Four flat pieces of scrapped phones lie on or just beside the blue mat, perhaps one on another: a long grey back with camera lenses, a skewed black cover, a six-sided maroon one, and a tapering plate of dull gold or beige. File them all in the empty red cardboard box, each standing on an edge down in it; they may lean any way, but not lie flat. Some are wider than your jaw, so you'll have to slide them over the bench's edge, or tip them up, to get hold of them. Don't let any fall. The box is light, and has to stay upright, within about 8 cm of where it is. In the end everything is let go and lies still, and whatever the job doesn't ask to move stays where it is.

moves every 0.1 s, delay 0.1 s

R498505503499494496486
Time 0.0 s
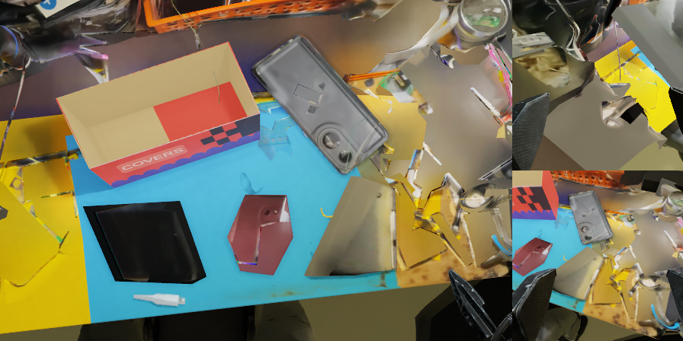C579 R569664261467557575592502540083e569658192 L413650258539560570589497454082e422636192

R496510505498488491486
R498510505498489491493
R497511505498488491500
R497512506498486489500
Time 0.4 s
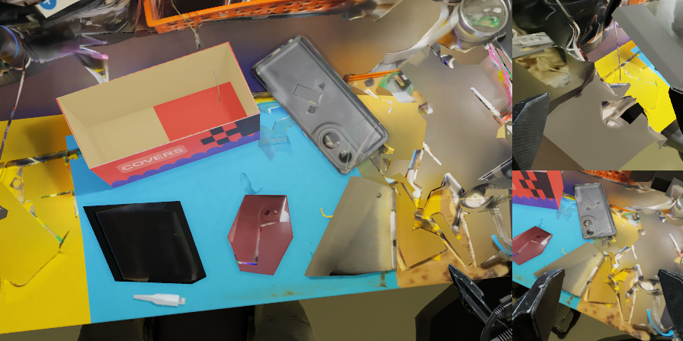C579 R567667263463561570587496549070e571657193 L413650258539560570589497454082e422636192

R498510504499489491500
R497510504499489491500
R496512505498487489500
R497510504498489491500
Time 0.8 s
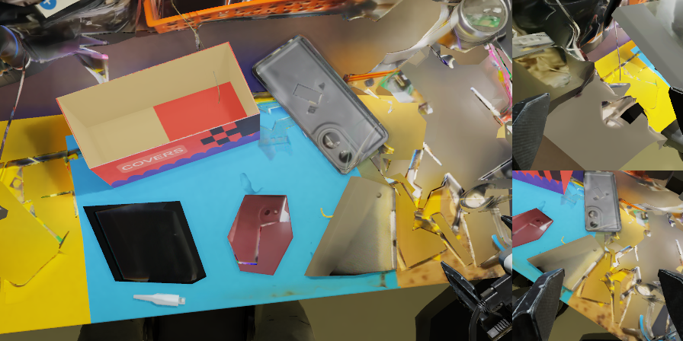C579 R566671264460566563578488562070e573655194 L413650258539560570589497454082e422636192

R498510505498488490500
R497511506498486489500
R498509505499489491500
R497510504499488491500
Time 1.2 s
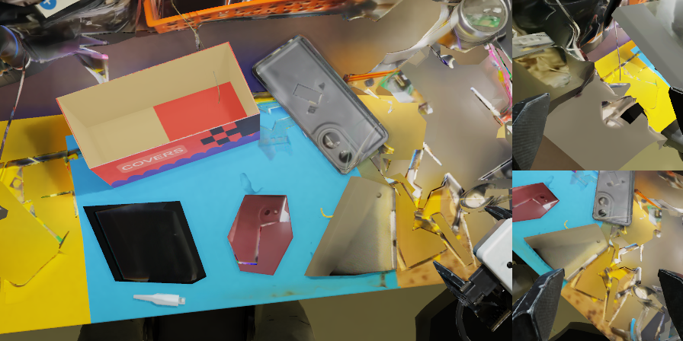C579 R564675266459574554565482574070e575652197 L413650258539560570589497454082e422636192

R497511506499486490500e508489510
R498509505499489491500
R498509506499489491500
R497511506499487490500
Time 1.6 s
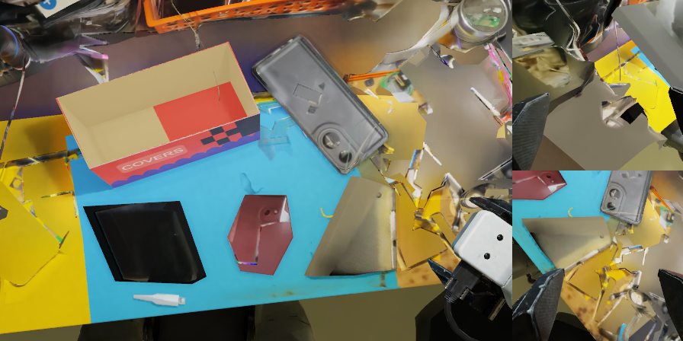C579 R563679267459579546552478583070e578649200 L413650258539560570589497454082e422636192

R498508506499489491500
R498509506499488491500
R497510507499486489500
R498508506500489491500
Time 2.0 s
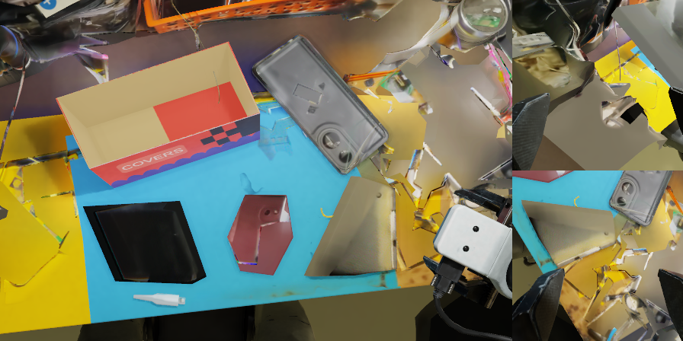C579 R561683269462584538536476590070e579647204 L413650258539560570589497454082e422636192

R498510505499489491500
R498510507499487489500
R499507507500489491500
R498509505499488491500
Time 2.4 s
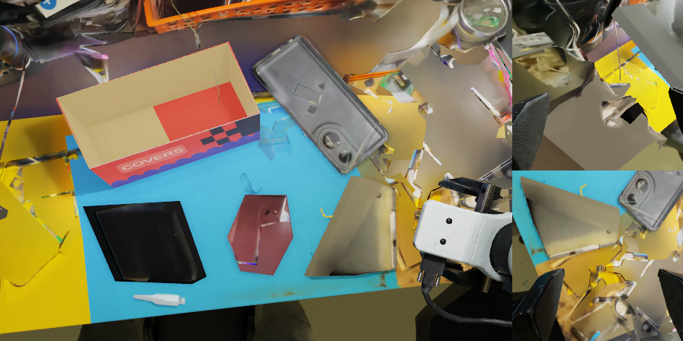C579 R560687270466589531519475595070e581645209 L413650258539560570589497454082e422636192

R498511507499486490500
R498508506499489491500
R499510505498489491500
R498511506499486489500
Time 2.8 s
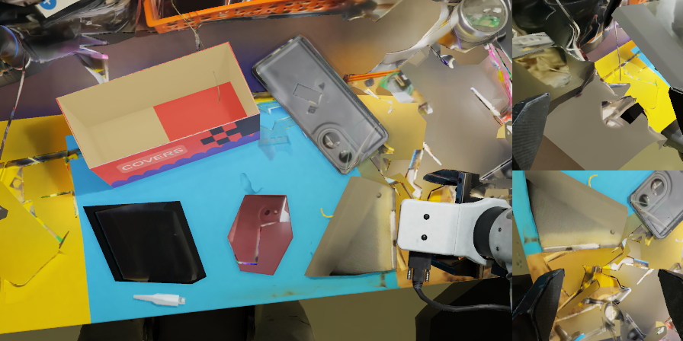C579 R559691272471593524503476597070e581644214 L413650258539560570589497454082e422636192

R499508506499488491500
R500510504498488490500
R499510506498487489500
R500508506499489491500
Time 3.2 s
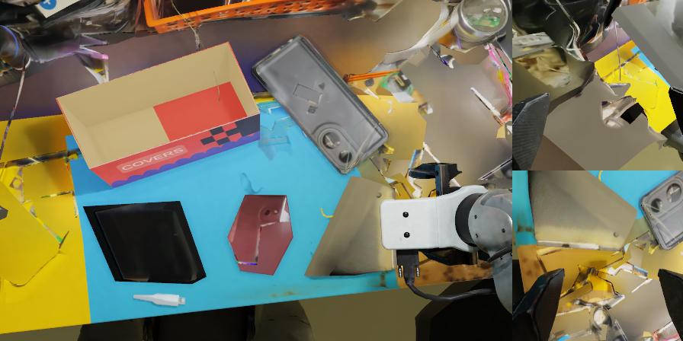C579 R558694274478596518485478597070e581644220 L413650258539560570589497454082e422636192

R500509504499490491500
R499509505499489491500
R498507507500488491500
R499508506499489491500
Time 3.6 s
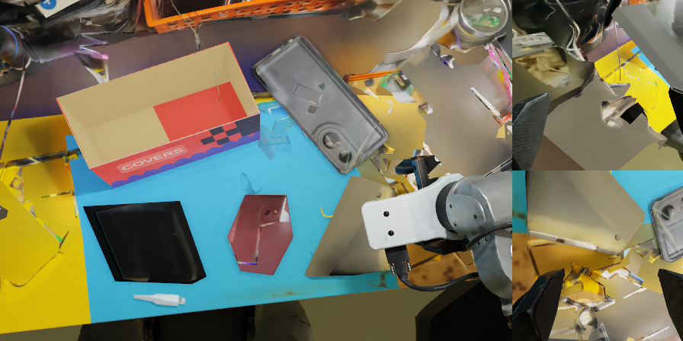C579 R557698275486598513470483594070e580646225 L413650258539560570589497454082e422636192

R500507506499490491500
R499506507500490492500
R500504506500491493500e497497511
R500503506500492494500e498495511
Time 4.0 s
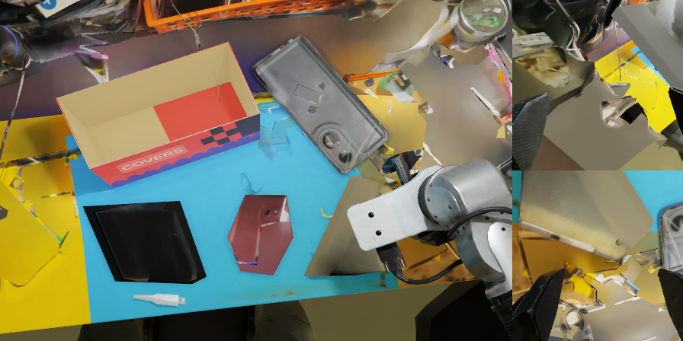C579 R556701276494599510457489589070e579648229 L413650258539560570589497454082e422636192

R500503506500493494500
R500503505500494495500
R499502506501494495500
R499501507501494495500
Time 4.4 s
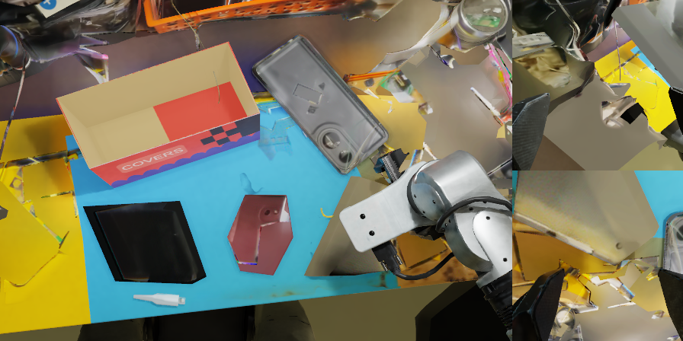C579 R556704277499600508449493586070e578647232 L413650258539560570589497454082e422636192

R499501508501494495500
R499500507501494496500
R499500507501494496500e498495508
R499500507502494496500e498494509
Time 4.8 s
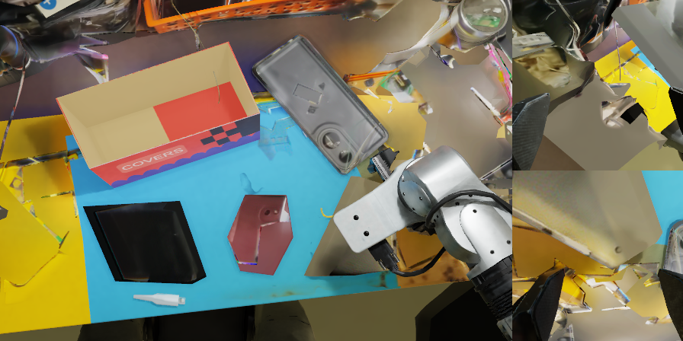C579 R556705277504600506442497582070e577648234 L413650258539560570589497454082e422636192

R499501506501494495500
R500502505501495495500
R499501508501495496500
R499500508501495497500
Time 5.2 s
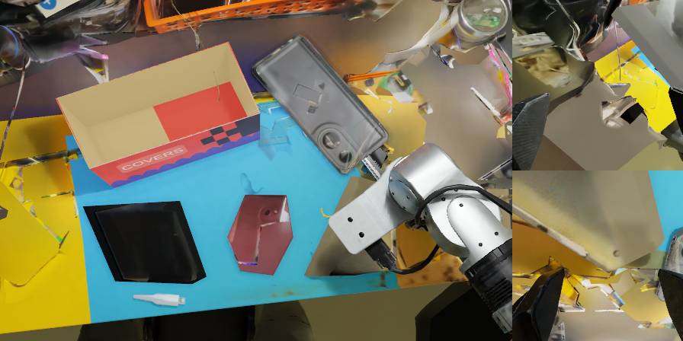C579 R555707278508599506437500578070e576648237 L413650258539560570589497454082e422636192

R499498507502497498500
R500496506
R499495506
R498495505
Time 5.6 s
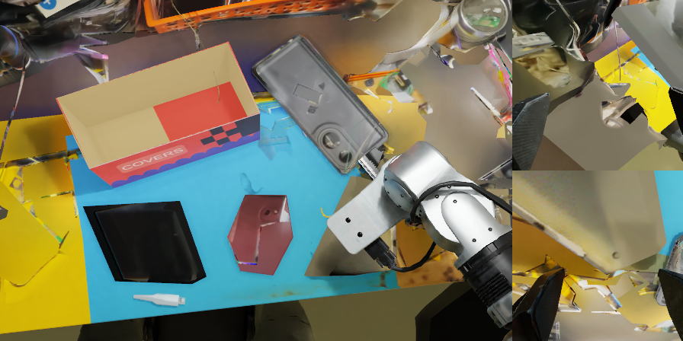C579 R556708278510599506434502575070e575648238 L413650258539560570589497454082e422636192

R498495505
R499496505
R500497504
R500498503
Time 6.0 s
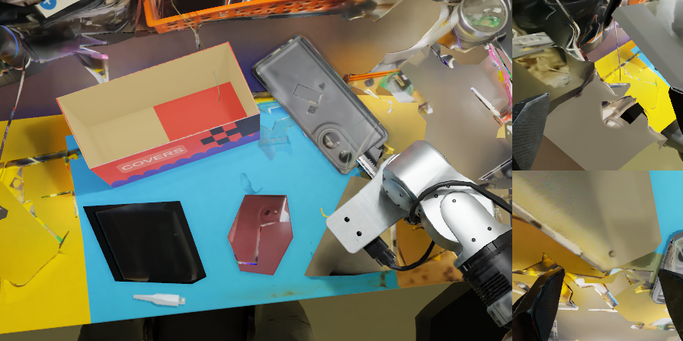C579 R555708279510599507434502575070e575648238 L413650258539560570589497454082e422636192

R500498502
hold
hold
hold
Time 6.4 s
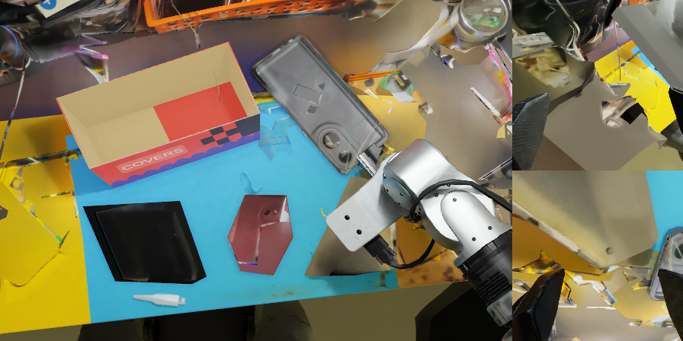C579 R555707280510599508434501575070e575648238 L413650258539560570589497454082e422636192

R501502500
R502504500
R502505500
R502506498
R501508497
R501508497
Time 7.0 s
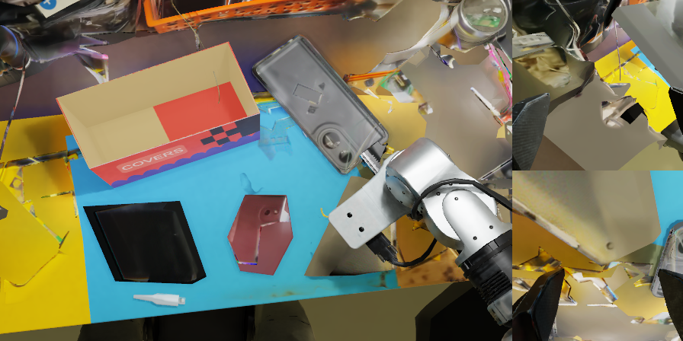C579 R556708280511599509435500576070e575648238 L413650258539560570589497454082e422636192

R500508497
R500508496
R499509496e499499503
R500508496e499498503
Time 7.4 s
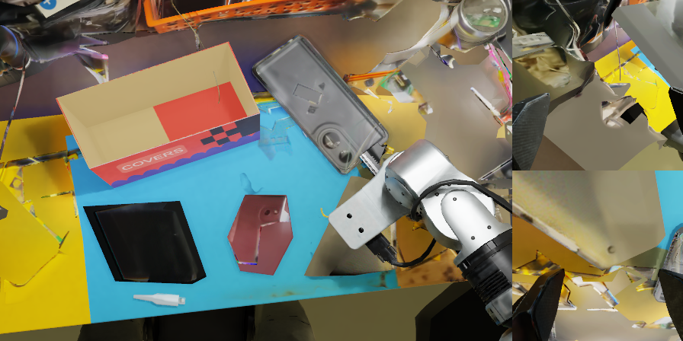C579 R556709280511599509434500576070e575649238 L413650258539560570589497454082e422636192

R500507496
R500507496
R500506497
R499506498
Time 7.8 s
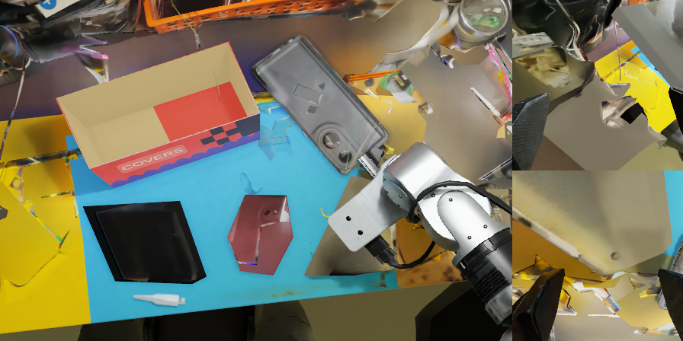C579 R557711280511599509434501575070e575649239 L413650258539560570589497454082e422636192

R499507498
R499507497
R499508497
R500500500500500500500
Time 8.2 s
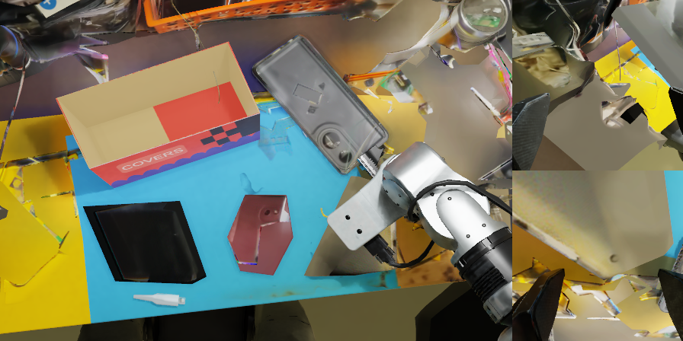C579 R557712280511599508434501575070e574649239 L413650258539560570589497454082e422636192

R500500500
R500501498
R500501498
R499502495498499500500
R497503492497499500500
R493503489497498500500
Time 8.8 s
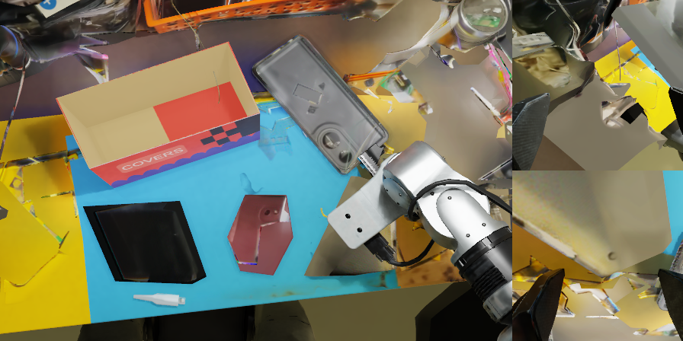C579 R556712281511599509434500575070e574649239 L413650258539560570589497454082e422636192

R490503486498497500500
R488503485498497500500
R488502485499495500500
R488503484498493500500
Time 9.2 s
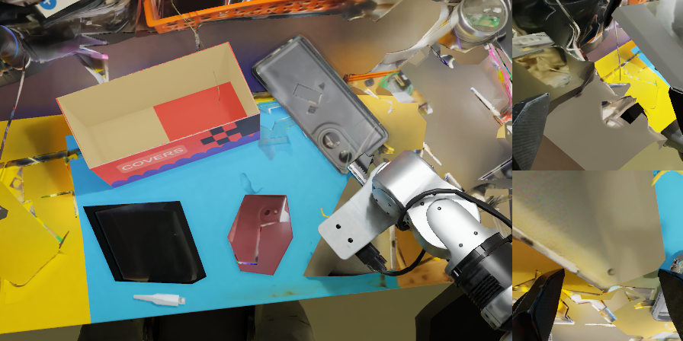C579 R553711278510599508432501574070e575649238 L413650258539560570589497454082e422636192

R487503483498492500500
R487504482498492500500
R490503484498494500500
R490503484498493500500
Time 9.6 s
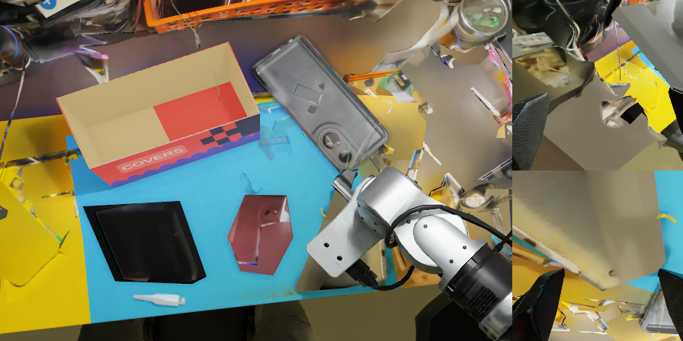C579 R549711274510599510427500568070e575650237 L413650258539560570589497454082e422636192

R490503483498493500500
R490504482498492500500
R491504482498493500500
R492504482498493500500
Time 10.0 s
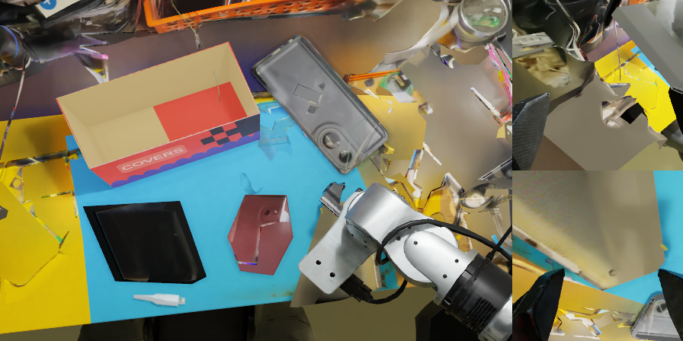C579 R546711271509599511422500563070e575650236 L413650258539560570589497454082e422636192

R493505484497495500500
R493505484496496500500e500498501
R494505484496496500500e500497501
R493505482496496500500
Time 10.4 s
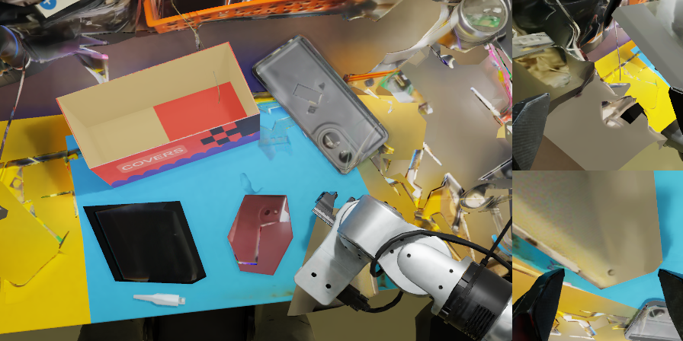C579 R544711269509599513419500559070e576650236 L413650258539560570589497454082e422636192

R493505482496497501500
R493505483496496501500
R494505485497497501500
R496495488497498501500
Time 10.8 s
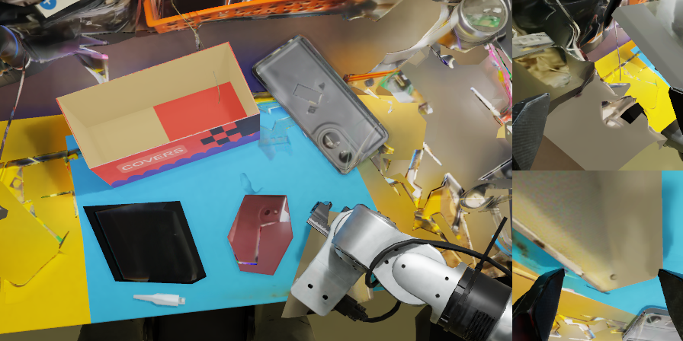C579 R543710266510599512418501557070e576649236 L413650258539560570589497454082e422636192

R497485491497498501500
R497487492497499501500
R497494495
R497501495
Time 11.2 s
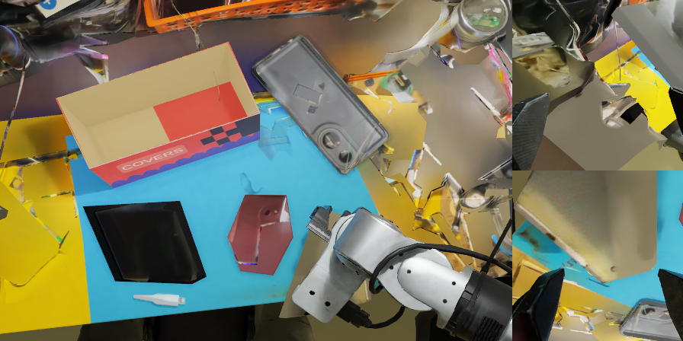C579 R543707265509599512417501555070e577647235 L413650258539560570589497454082e422636192

R498502496
R498502496
R498502496
R499502496
R499501496
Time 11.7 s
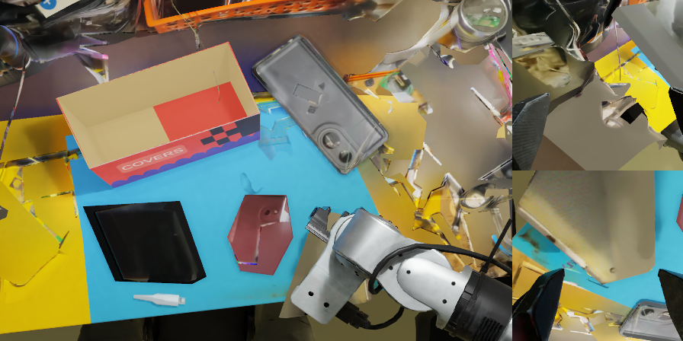C579 R542706264508599511417501555070e577647235 L413650258539560570589497454082e422636192

R500501497
R500501498
hold
hold
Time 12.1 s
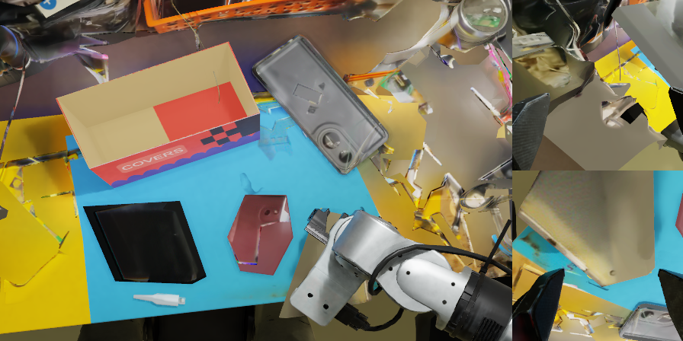C579 R542707264508599510417501555070e577647235 L413650258539560570589497454082e422636192

hold
R504501502497505502500
R508502505494510504500
R511502509493514506500
R512501511494515506500
R510504511495513506500
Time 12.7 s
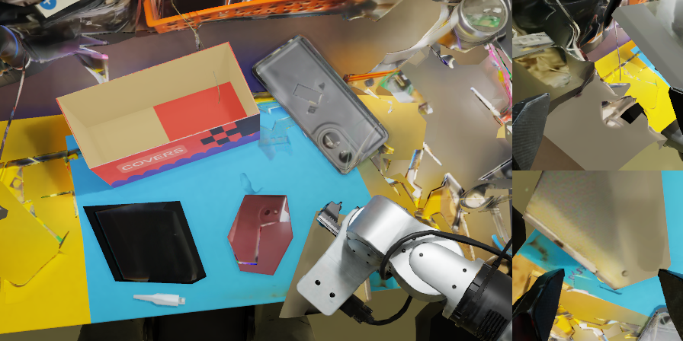C579 R545708264505600501424503565070e577646235 L413650258539560570589497454082e422636192

R509507510496512505500
R506507508497509504500
R502505506499505503500
R501506504500503502500
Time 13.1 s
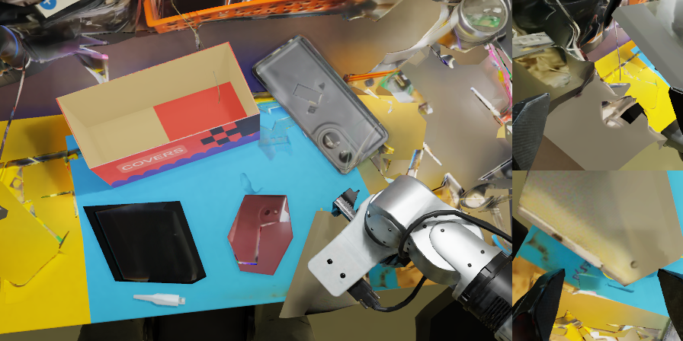C579 R547710265499600495431503572069e577646235 L413650258539560570589497454082e422636192

R500506499
R500505495501503500500
R499505492501503500500
R500505492
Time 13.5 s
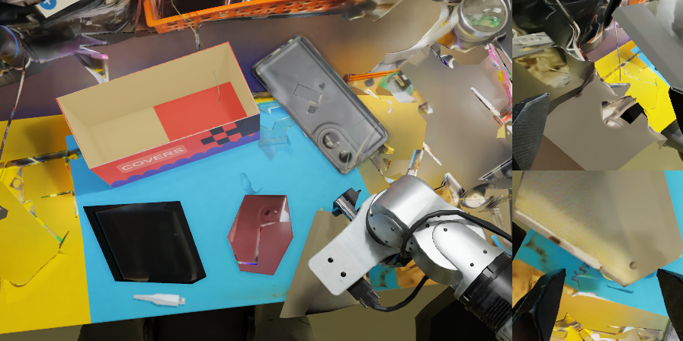C579 R547710265497600496432501573068e577646235 L413650258539560570589497454082e422636192

R501505490
R501505488
R500505487
R501504486
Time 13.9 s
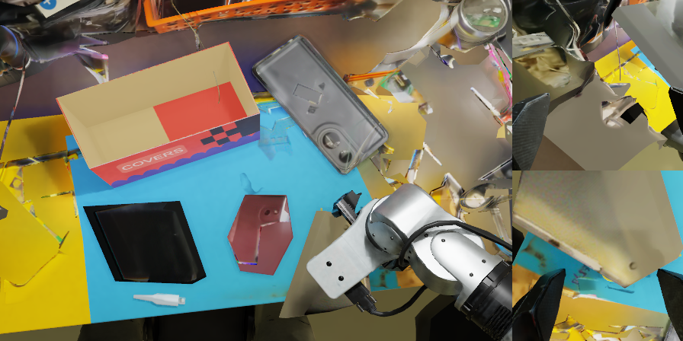C579 R547710265497600499434498575068e578646233 L413650258539560570589497454082e422636192

R501504485497499499500
R501495487496499499500
R501485490496499499500
R500487494497499500500
